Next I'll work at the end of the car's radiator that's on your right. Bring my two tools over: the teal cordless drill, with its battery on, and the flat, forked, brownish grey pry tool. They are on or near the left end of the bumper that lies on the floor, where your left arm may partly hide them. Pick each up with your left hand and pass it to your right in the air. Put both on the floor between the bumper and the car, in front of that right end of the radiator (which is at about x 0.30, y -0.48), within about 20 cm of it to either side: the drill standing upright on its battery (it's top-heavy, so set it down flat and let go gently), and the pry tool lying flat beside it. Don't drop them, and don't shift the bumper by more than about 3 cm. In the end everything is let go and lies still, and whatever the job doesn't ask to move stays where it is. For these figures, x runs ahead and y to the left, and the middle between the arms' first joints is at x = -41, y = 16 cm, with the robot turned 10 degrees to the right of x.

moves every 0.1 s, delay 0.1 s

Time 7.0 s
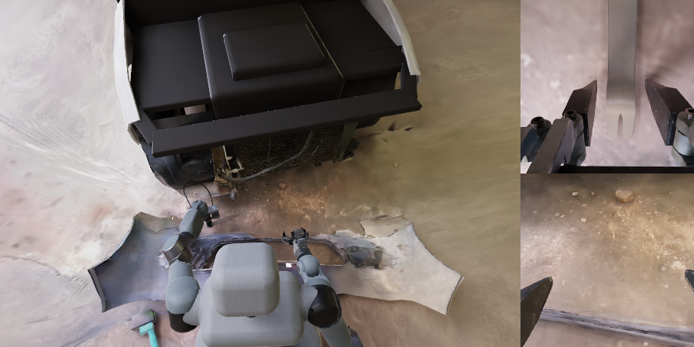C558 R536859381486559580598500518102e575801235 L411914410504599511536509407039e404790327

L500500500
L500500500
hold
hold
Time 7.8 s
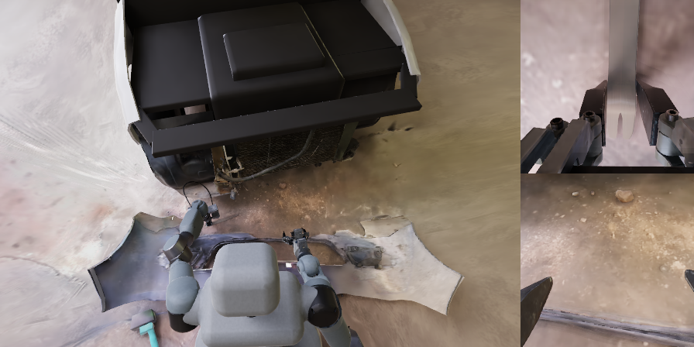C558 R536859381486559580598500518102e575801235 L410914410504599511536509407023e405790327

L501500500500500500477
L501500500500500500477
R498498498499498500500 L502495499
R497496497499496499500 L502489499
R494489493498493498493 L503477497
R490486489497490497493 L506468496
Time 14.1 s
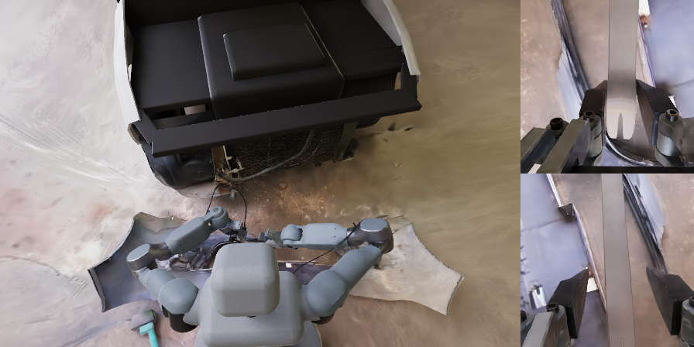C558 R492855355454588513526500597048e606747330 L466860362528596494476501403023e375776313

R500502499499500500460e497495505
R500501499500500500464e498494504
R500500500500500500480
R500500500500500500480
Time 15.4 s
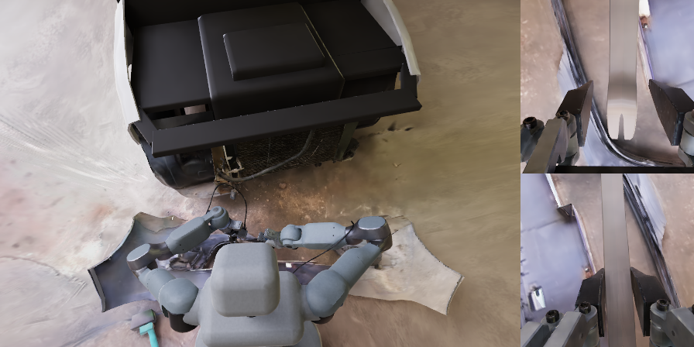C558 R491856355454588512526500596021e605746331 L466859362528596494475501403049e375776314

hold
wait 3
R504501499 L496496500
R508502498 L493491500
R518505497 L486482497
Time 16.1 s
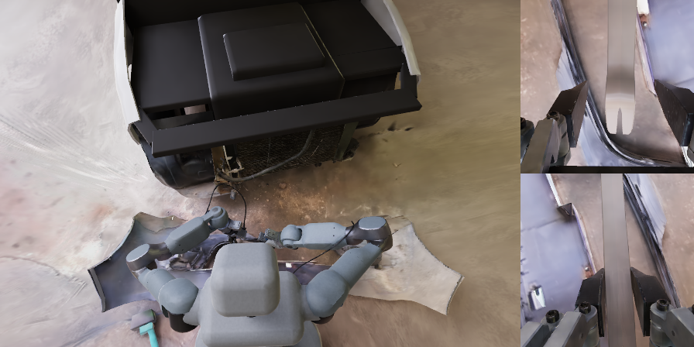C558 R493857355454588512526500596021e606746330 L464859362528596493476500403054e373775313

R523506495500501500490e511487490 L481476495500502500500
R528508500500505500490e512488488 L475479489501504501500e479475491
R527508505501507501490 L474485484501505501500e478474487
R524507507501507500490 L477491484500505502500
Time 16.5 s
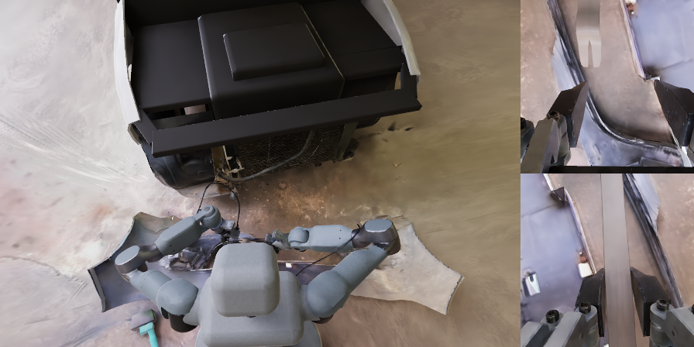C558 R502859355454587515531500595021e610743326 L455852358527596493473500404054e367768309

R522508510501508500490 L479496482500505502507
R522508515502510501490 L476499478501506501507
R525509518502511501490 L473501475500507502505
R515505511501507501490 L485501483500504501500
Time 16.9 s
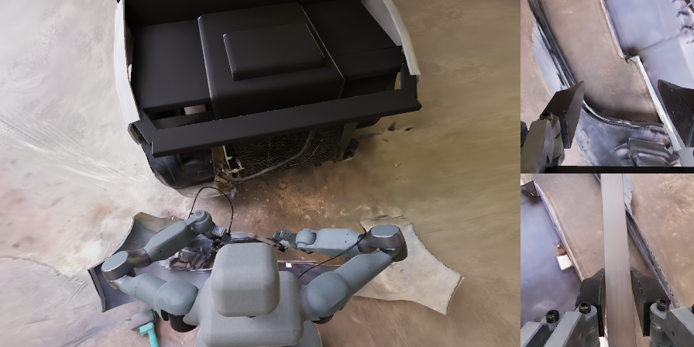C558 R511862360455586523542498591021e614742320 L445850351524597491465500406060e360761302

R514505512501507500490 L486500483500504501500e490485489
R518506517501510501490 L478501478500506501500e488480484
R525508521502512501490 L473501476500507502500
R517506513502508500490 L484501485500504502500
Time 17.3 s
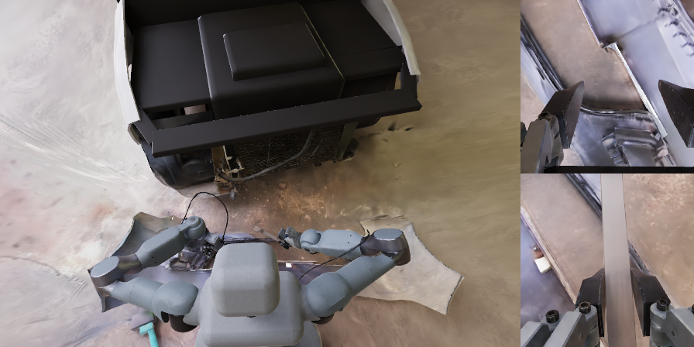C558 R518865366457585529554498584021e616743317 L436851343521597490458500409060e355755295

R515506512501508500490 L485501484500504501508
R518506516501510501490 L478501478500506501508
R525507521502512501490 L472502474500506502505
R516505513501508501490 L485502483500504501500
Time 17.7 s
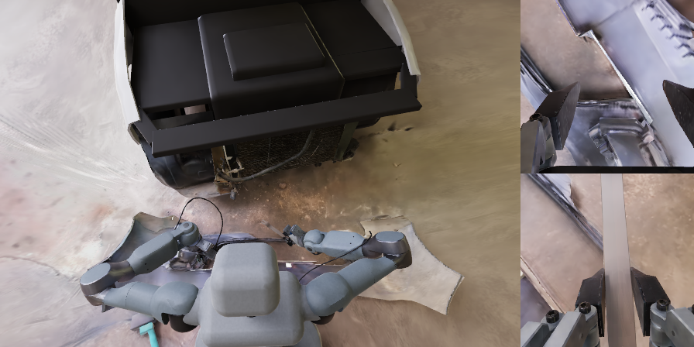C558 R526867373461584537565497576021e617744315 L427851336518598489452499412067e352749287

R516506513501507500490 L485502483500504501500
R519506517502510501490 L479501479500506502500
R524508521502512501490 L473502474499506502500
R516506512501508500490 L486501483500504501500
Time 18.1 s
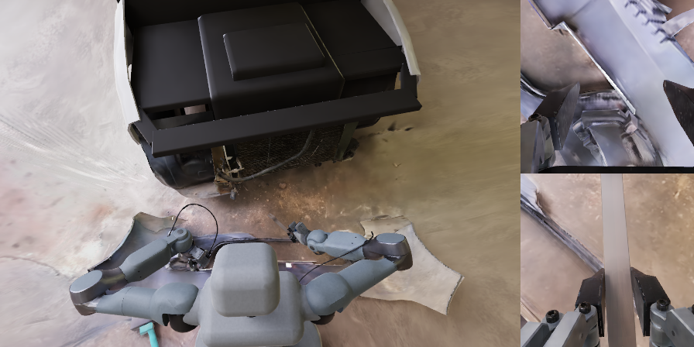C558 R533869379465583543574497567021e617745313 L418852328515598488446498416067e350743280

R516505513502508500490e501507494 L484502483500504502508
R519506517502510501490e501509494 L479502479500506501508
R526508520502512501490 L473502474499506502505
R517505513501508500490 L484501483499504501500
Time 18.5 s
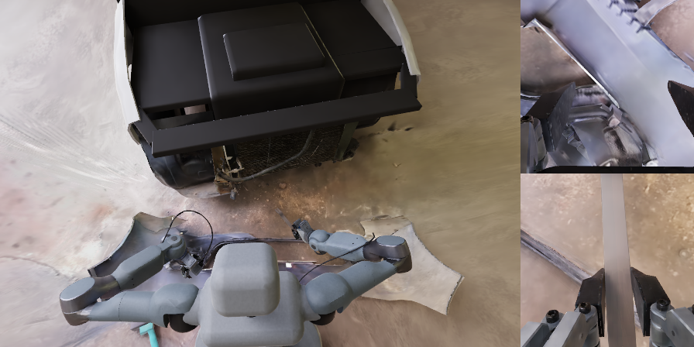C558 R540872385471582549583496556021e617748312 L409853320512599487440497420074e348736272

R516506512501507500490 L486501483500504501500
R518507517502510501490 L479502479501505501500
R525508521502512501490 L475503472499506502500
R515505513501507500490 L485502482499504501500
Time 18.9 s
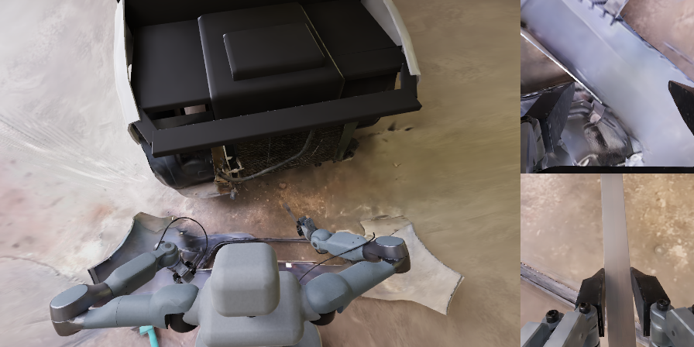C558 R548875392477581554590496544021e617750312 L400854313509599487434496425075e348729266

R516505513501507500490 L487503481499504501505
R519506517502510501490 L481505476500505501505
R526508521502512500490 L478506470499505501500
R516505513501508500490e498509498 L487503480498503501500
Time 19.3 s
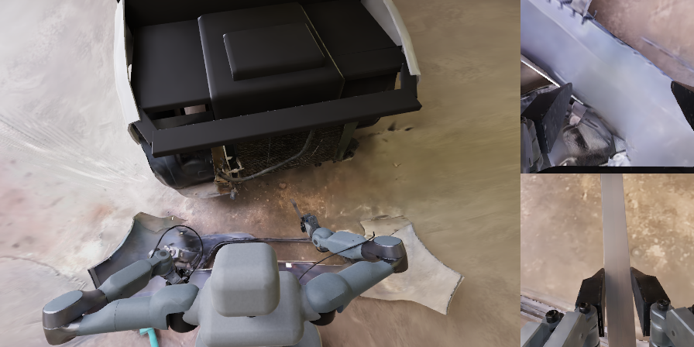C558 R555877398483579558595496532021e616752313 L393855304506599487429495430079e349722260

R515505513502508500490e498510497 L489504480498504501500
R519507516502510501490 L484506475499506501500
R525508519502512501490 L480507467498505502500
R517504513501507500490 L488505479499503501500
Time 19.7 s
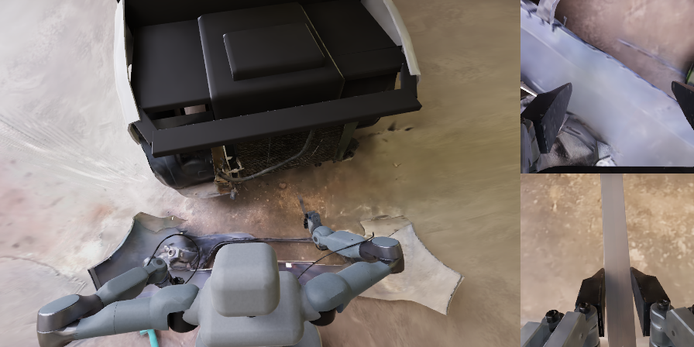C558 R562879404491578562598497518021e614756313 L386857295503599485424492435079e350717257

R516505513501507500490 L488505480499504501500
R519507517501510501490 L483507475499505501500
R524507520502512501490 L479508467498505502500e503483503
R518504513502508500490 L487505478499503501500e502488505
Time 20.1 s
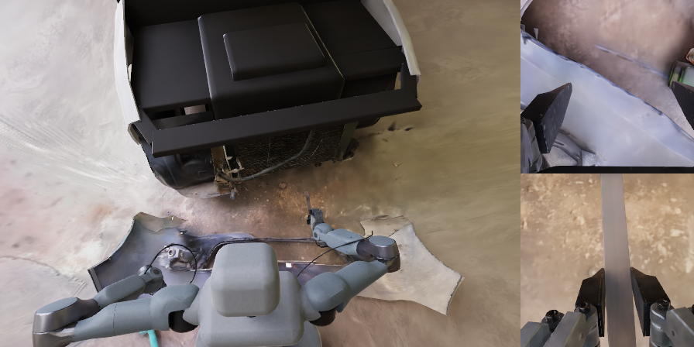C558 R570882411498577564600498505021e612759315 L380860286500599484420491441079e352712256

R517506512501507500490 L487504479498503501500
R519508516501510501490 L482506476499505502500
R524508521502512500490e491516502 L478507468498506502500
R517505513502507500490e495512499 L487505478499503501500
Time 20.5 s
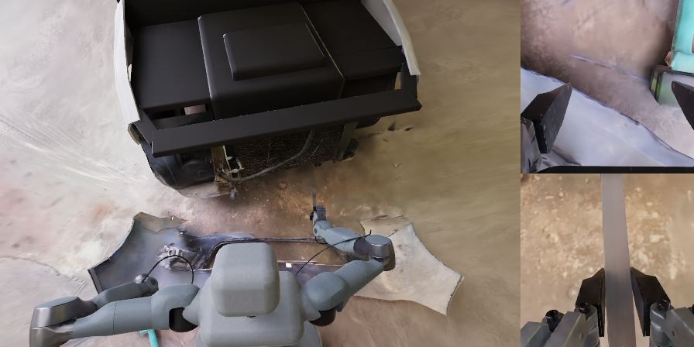C558 R577884417506576565600499492021e610762317 L373862277497599483416488446079e352708257

R515510509501506500490 L486506480499503501500
R517516511501507500490 L482508476499505501500
R518518515501508501490 L477509468498505502500
R514511509501505500490 L486506480499503502500
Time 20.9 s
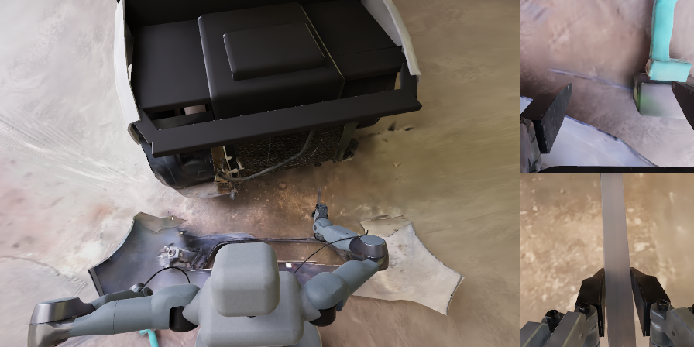C558 R583889422512575565598500482021e606768318 L367865268495598483413487452079e353706258

R512516507 L487510482499502501500
R510526507500502500490 L485517481499504501500
R511529506 L481518476498504502500
R511517504 L489511485
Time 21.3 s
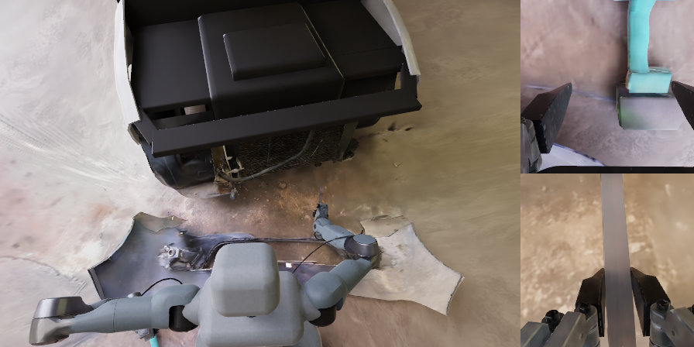C558 R586898425513575565598501479021e601773321 L360870260492598482411485457079e352709260

R510514503 L491510489499502501500
R506515504 L492513492
R504516502 L493513491499502500500
R506513501e490513498 L493510493
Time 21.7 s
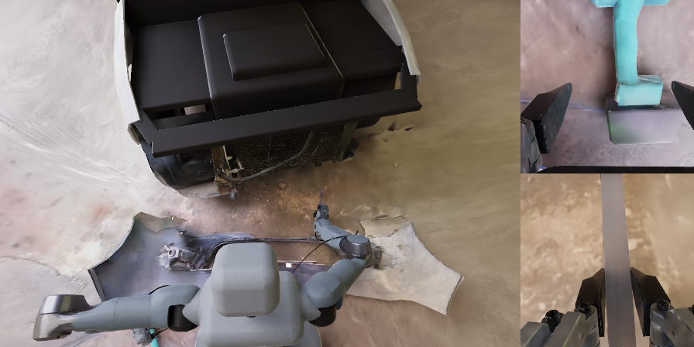C558 R588904427514575565598501478021e595778322 L357875256490598481410483460079e351713262

R506510501e492512497 L495508495500501500500
R504509501 L496507495
R503508501 L496506495500501501500
R503507500 L497506496
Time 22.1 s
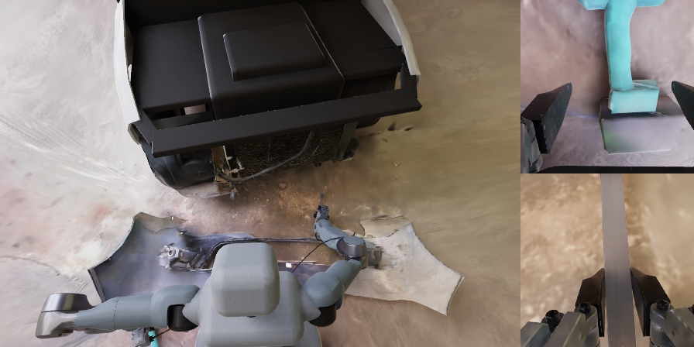C558 R590908428514574565597501478021e592782322 L355878254490598481409483461079e350715263

R503507500 L497506496499501500500
R502507500 L497506497
R501504500 L498504498
R502502499
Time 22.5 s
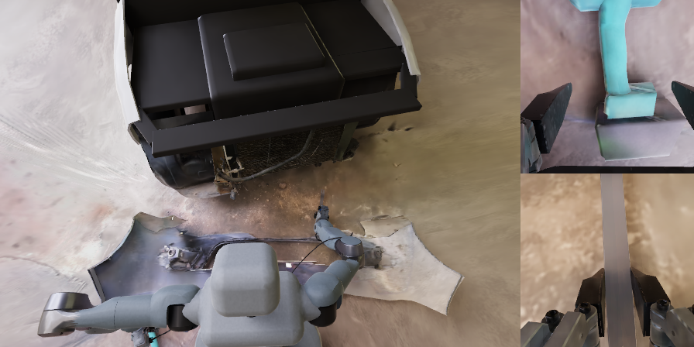C558 R590910428515574565598500478021e590784323 L353880253489598481409482462079e350717264

hold
hold
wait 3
R500502500
R500503500
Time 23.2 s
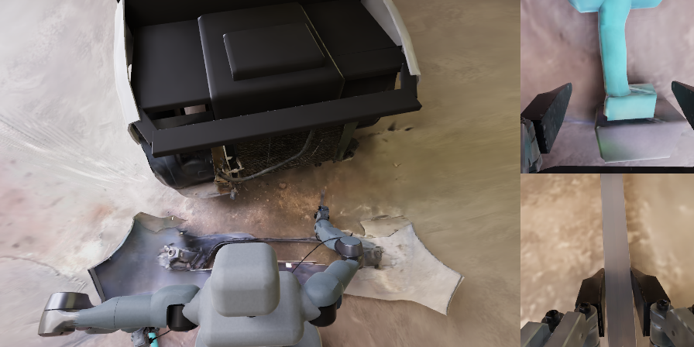C558 R591911428515574565597500478021e589784322 L353880252489597481409482462079e350718264

R499504500
R500504500
R500504500
R501504500
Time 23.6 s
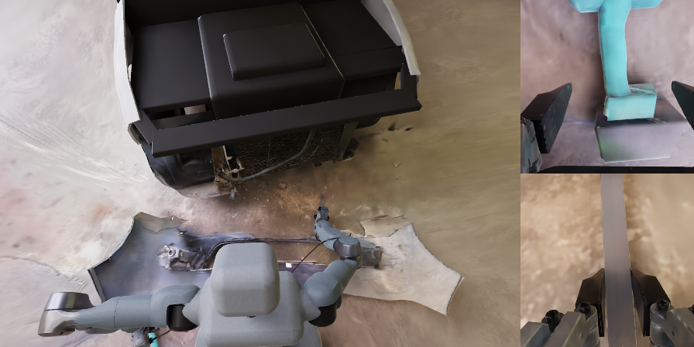C558 R590912428515575565598500478021e588785323 L353880252489598481409482462079e349718264

R500504500
R500504500
R500504500
R501503500
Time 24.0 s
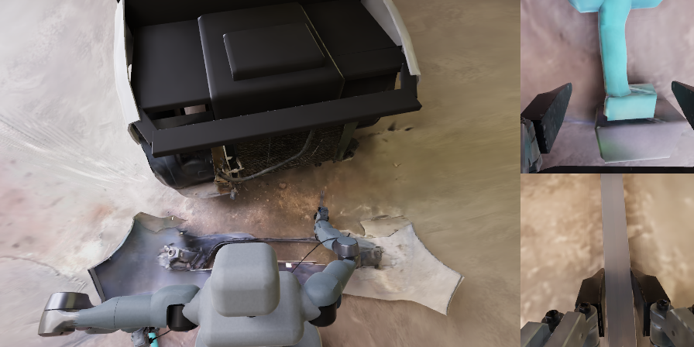C558 R590914428515575565598500478021e586787323 L353880252489598481409482462079e349718264

R501503500
R501503500
R500504500
R500504500
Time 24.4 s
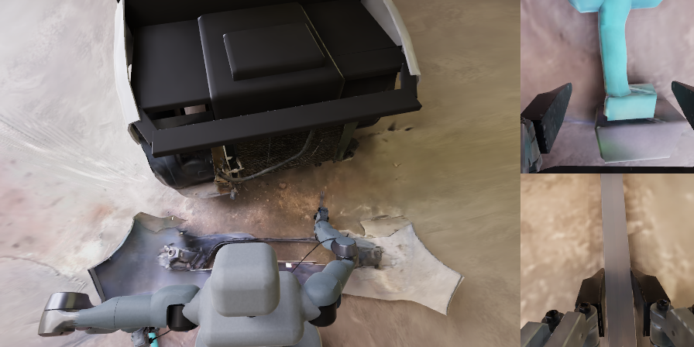C558 R590915428515575565598500478021e585788323 L353880252489598481409482462079e349718264

R500503500
R501503501
R500500500
R500500500
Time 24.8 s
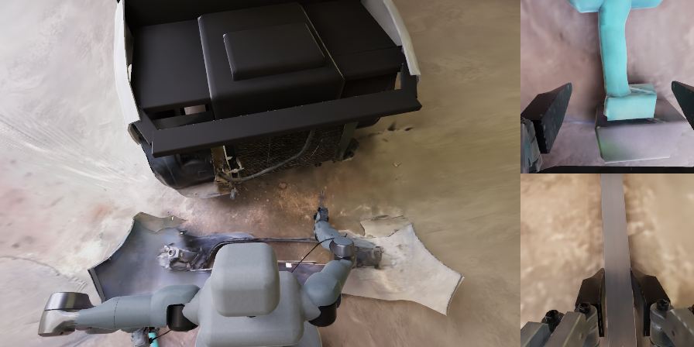C558 R591916429515574565597500478021e583789323 L353880252489598481409482462079e349718264

hold
hold
hold
hold
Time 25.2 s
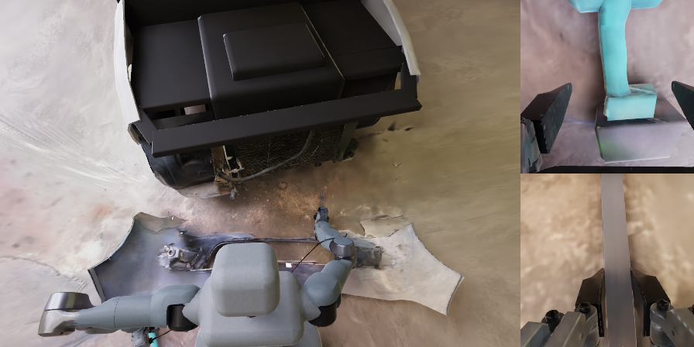C558 R591916428515574565597500478021e583789323 L353880252489598481409482462079e349718264

R499500500500500500525
R499499500500500500525
R498494497500500500521
R497488493500500500507
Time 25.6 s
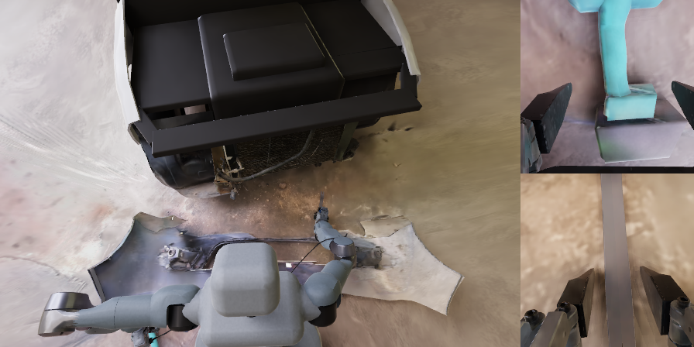C558 R591915428515574565597500477041e585788323 L353880252489598481409482462079e349718264

R496477489 L500507498502501500500
R491470485 L500514496505501500500
R488476489 L500512493503500500500
R484477490501498502510 L497518490504500501500
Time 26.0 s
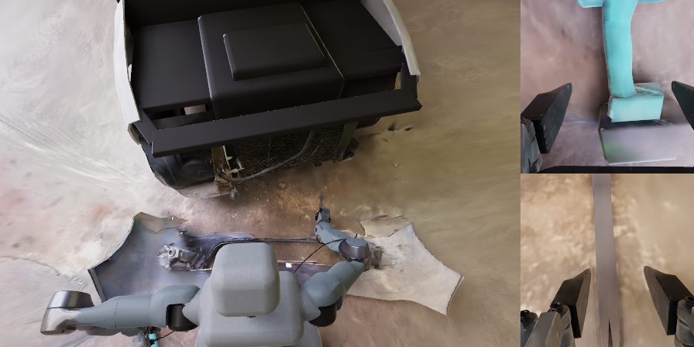C558 R592907423516574565597499476045e596781319 L354884252489598485409484462079e349721265

R484471488501499501510 L497527492507501501500
R489474489500499500507 L498524487504501500500
R483474491500499501518 L495521491502500501493
R483471489500499501516e517487486 L494522496501500501493
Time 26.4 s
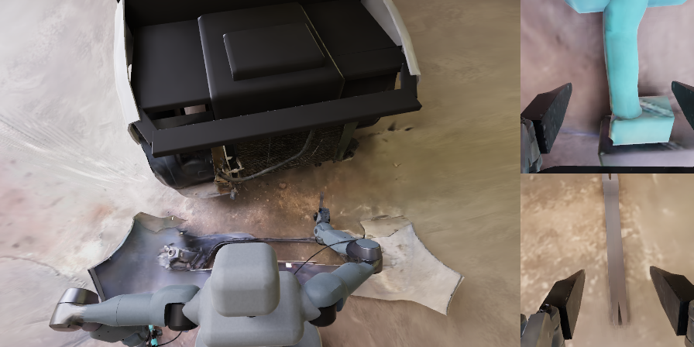C558 R587897419515574565597500477056e604774316 L353893249489599493408487462078e348731268

R485473491500499501511e515490486 L497519497501500500495
R486478492500500501518 L494516497501500501491
R487481493501499500516 L495514497500500501492
R490483495501499500511 L497512499499500500495
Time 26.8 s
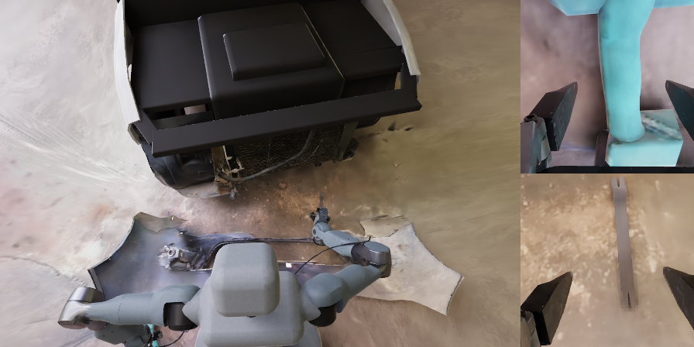C558 R583887415515575565597500477078e609769312 L352901248488599494409487462069e349739270

R493485496 L497509499
R494488497 L497508500
R496491498 L498506500
R496492499500500500505 L498505500
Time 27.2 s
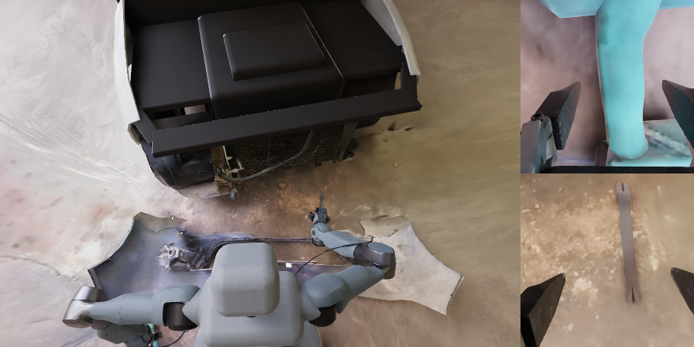C558 R580883413515574565598500478085e611767310 L352905248488599493408487462066e349743271

R498491499500500500505 L498506500
R497491499 L499506500
R498492498 L498506500
R497493498 L498505500
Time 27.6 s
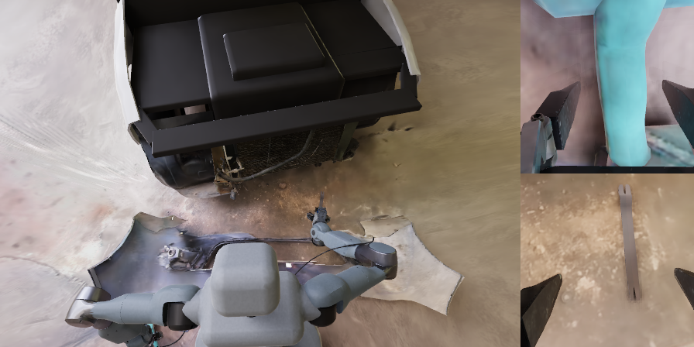C558 R579880412514575565598500478089e612765310 L351907248488599493408487462066e349745271

R499495500 L499503500500500500460
R499497500 L499501500500500500460
R500498500 L499500500500500500460
L502500501501499500460
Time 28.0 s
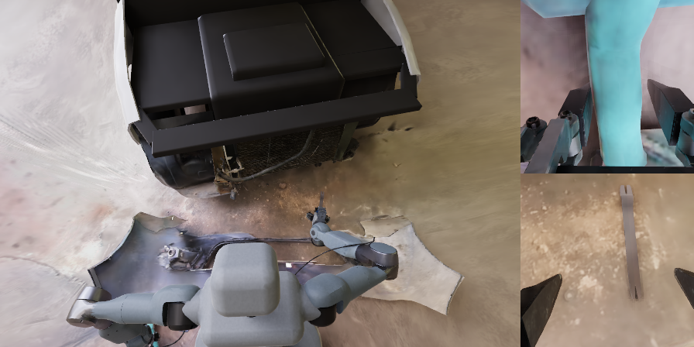C558 R578879412514575565598500478089e613765309 L350908247488599493408486462043e350746271

L502500501501499500460
L502500501500500500460
L502500501
L502500501
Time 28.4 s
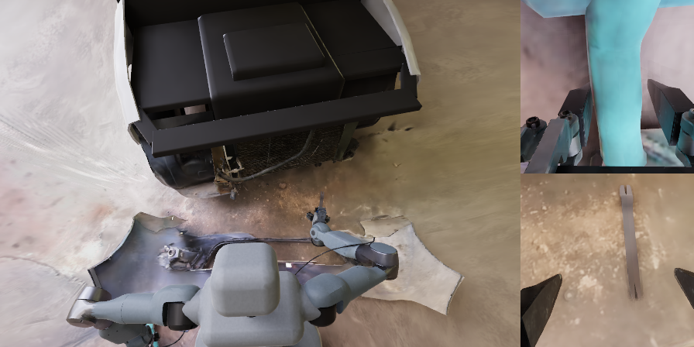C558 R578879412514575565598500478089e613765309 L350908247488599494409486462043e350746271

hold
hold
hold
hold
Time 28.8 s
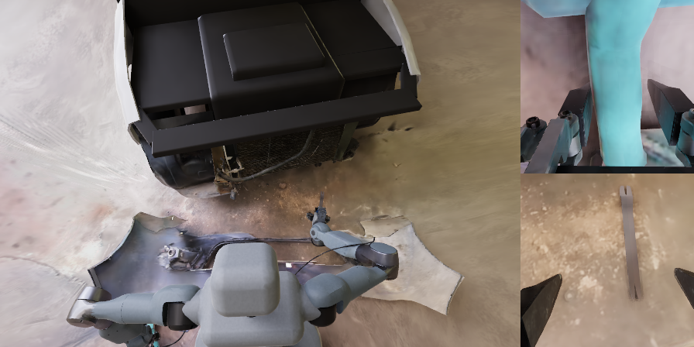C558 R578878412514574565598500478089e613765309 L351908247488599494409486462043e350746271

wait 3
L501495500
L502490499
L500478496
L496467491
L498462490
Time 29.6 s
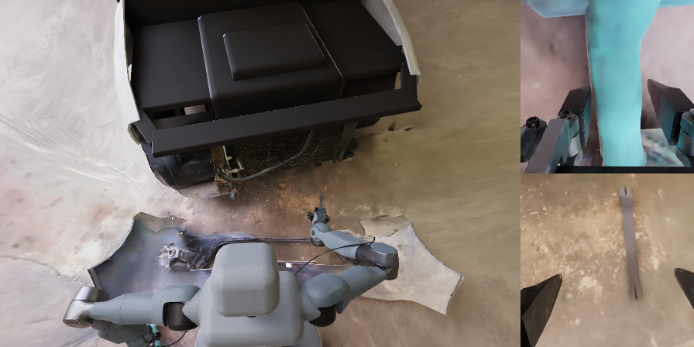C558 R579878412514574565598500478089e613765309 L354903248489599495408488462043e349741270

L504463491
L504469493
L503468493
L503465494499499500490
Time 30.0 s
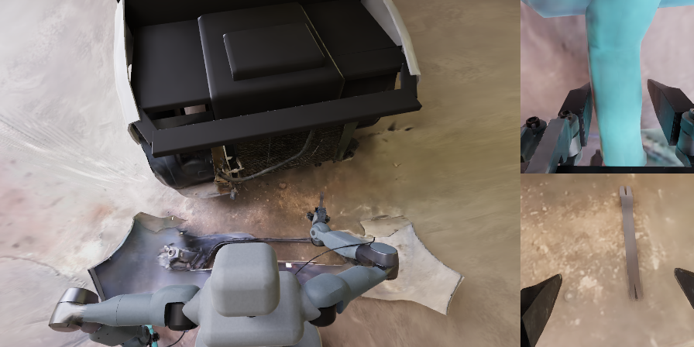C558 R579878412514574565598500478089e613765309 L356890247489599495408488462043e348728267

L502468495
L505470501499497499490
L508468507499496497490
L507472508499496497490
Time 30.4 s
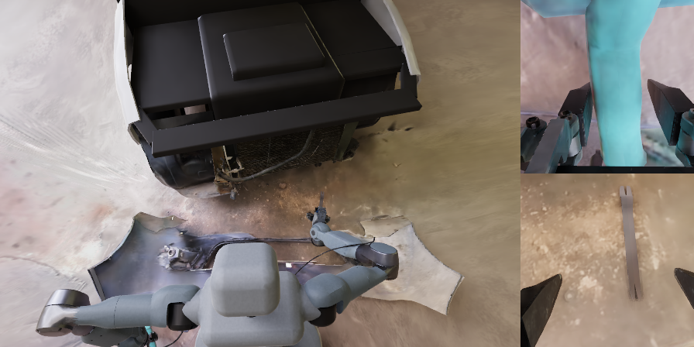C558 R579878412514574565598500478089e613765309 L359877247492599493409490460043e350714264

L508475512498495496490e508471499
L511475517498494494490e509470499
L511474520498494493490
L510474520498493493490
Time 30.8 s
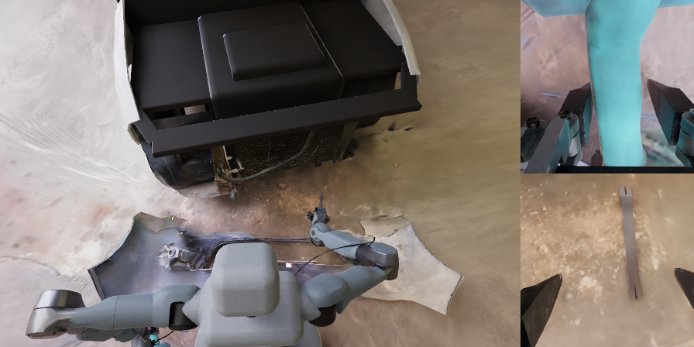C558 R579878412514574565598500478089e613765309 L365867254502600491411497454043e354702262

L510475522498493493490
L510476525499494493490
L505485516500496496490
L505484515499496496490
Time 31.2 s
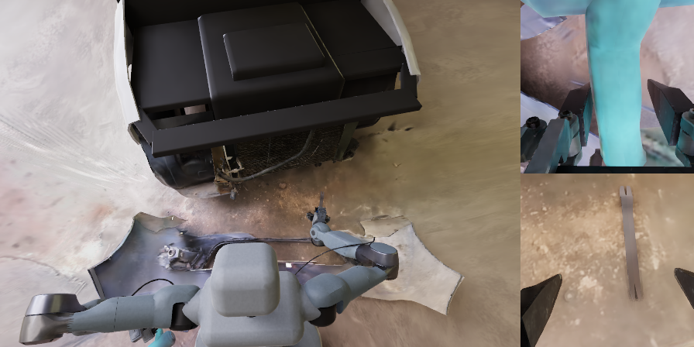C558 R579878412514574565598500478089e613765309 L371858262514599489416506446043e357693259

L509479517497494493490
L511476525499493492490
L504485518500496496490
R499498499 L503485515499496496490e505490504
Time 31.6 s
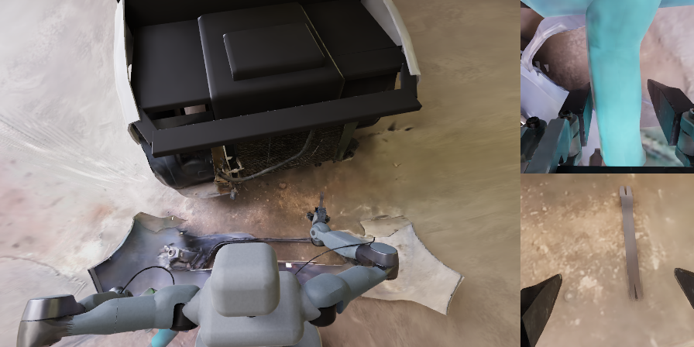C558 R579878412514574565598500478089e613765309 L376850270524596489422513439043e360689258

R497495498500499500500 L509479517498494494490e506488506
R495494498 L512475524498493492490
R497496498 L505484515499496495490
R490488494499496500500 L510482520499495494490
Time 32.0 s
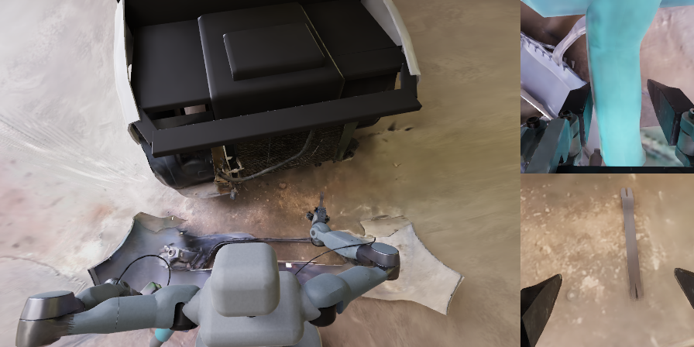C558 R578877411514574566598501479089e614763308 L381842277534593489428519433043e362686259

R485478490499493500500 L517474528497491490490e504490516
R481473490500492501500 L523477535498491489490e502493522
R479474488499493501500 L519487528498493491490
R480475488499493501500 L519491521497494492490
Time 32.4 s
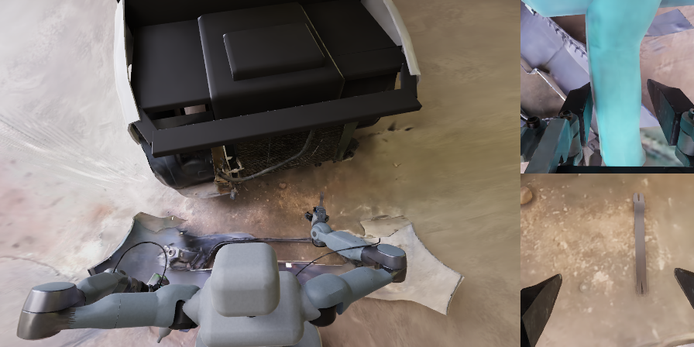C558 R573868408509575566599500487089e617758306 L389835289548587492440526425043e362684264

R480475489500493500500 L523494523498493492490e496505518
R481476489499493500500 L525496525498493491490e495508521
R480476488499493501500 L527498523498494491490
R488484493500496501500e504495491 L516499513499497494490
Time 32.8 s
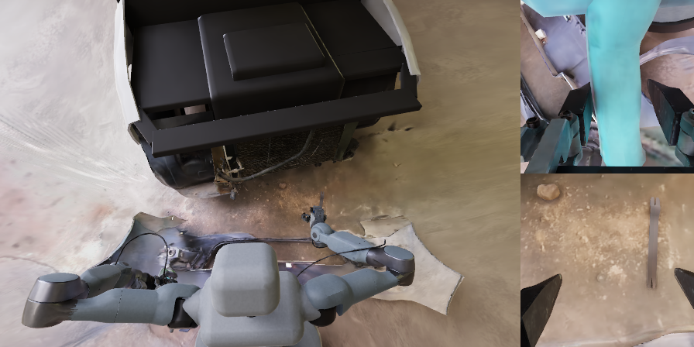C558 R566858403502576566600500496089e620753302 L399833298559581494451530418043e360687270

R487484493500495500505 L517498515499496494490
R484481490499494500505 L523499520498494492490e494512513
R483476489499493501500 L531497527499493490490e493516514
R488483494500496501500 L519497516499496494490
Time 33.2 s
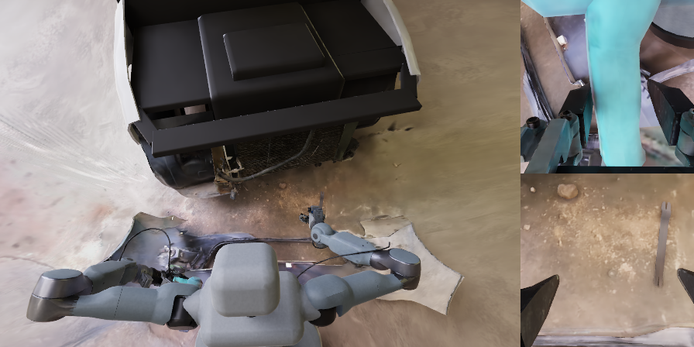C558 R561850400497576565600501503093e622749298 L408833306566575498460533414043e357693273

R488484493500496500500 L518498515499496494490
R484480490499494500500 L524498520498494492490
R482474490499493501500 L531497527499493489490
R487483494500496501500 L519497518500496493490
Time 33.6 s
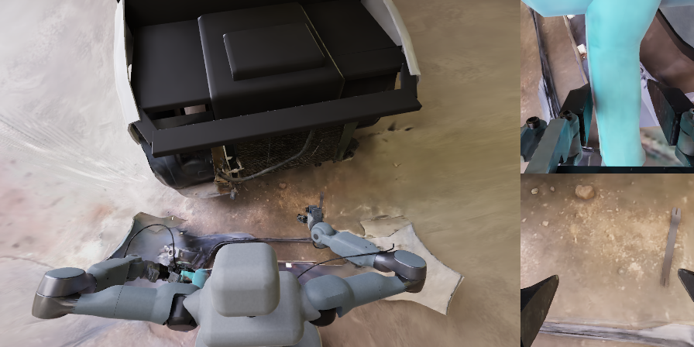C558 R556842397493576564599501510094e624746296 L417834313573568501470534411043e354699275

R487484494500496501500 L518497517499496494490
R485480490499494500500 L525497522498494492490
R483474490500493500500 L532495529500492489490
R487483493500496501500 L520496519500496493490
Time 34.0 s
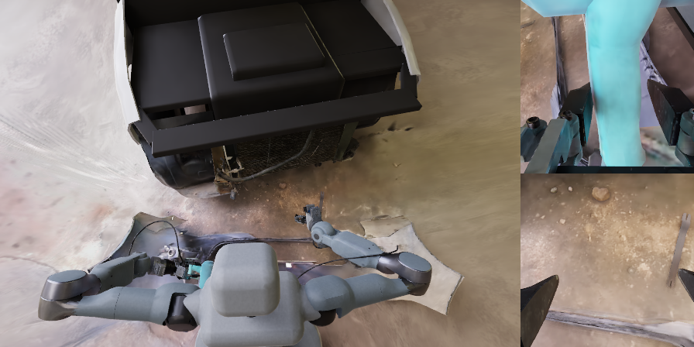C558 R551834394488577563598501517094e625742293 L426834320579561506481534408043e351709274

R487484493499496501500 L518496518500496494490
R485480490499494500500 L525496524500494492490
R482474491500493501500 L532493529500492489490
R487484493500495501500 L520494520500495492490
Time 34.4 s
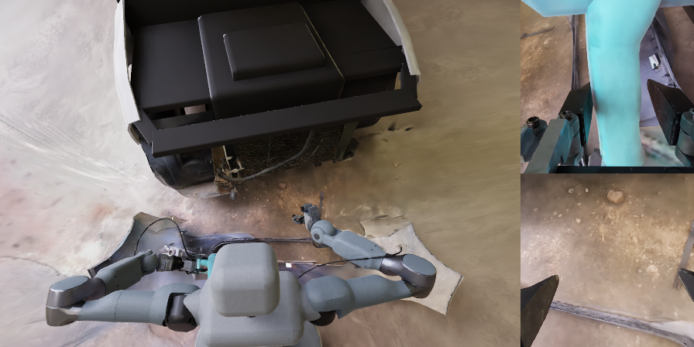C558 R545826390483577561597502524094e626739291 L434835327584554511491533406043e349721271

R488483494500496500505 L519494520500495493490
R486480490499494500505 L525495525499494491490
R483473490500493501500 L532491531500493488490
R489484493500496500500 L520491524502495492490
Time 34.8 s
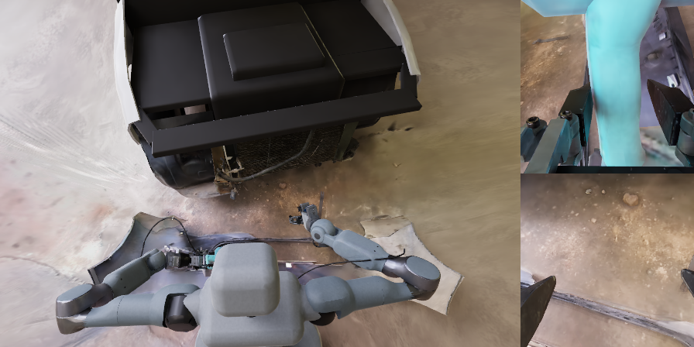C558 R540818387479577560595502531098e626737289 L443836334587546516501531405043e349735267

R488484494500496500500 L518491523501494493490
R485480490499494500500 L525492527500493491490
R483473491500493501500 L532489531500493489490
R488483494500496501500 L520490522501495492490
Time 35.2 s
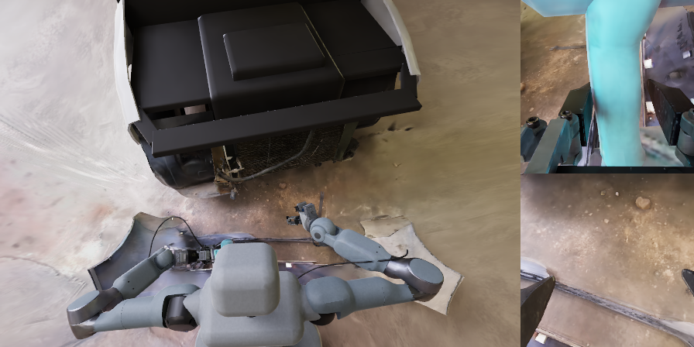C558 R535810383474578557592502538098e627736287 L452836342590538522512529405043e351750264

R489484494500496500500 L518490521501495492490
R486480490499494500500 L524492526500493491490
R483474490500493500500 L531489530500492489490
R489483494500496500500 L520489521501495492490
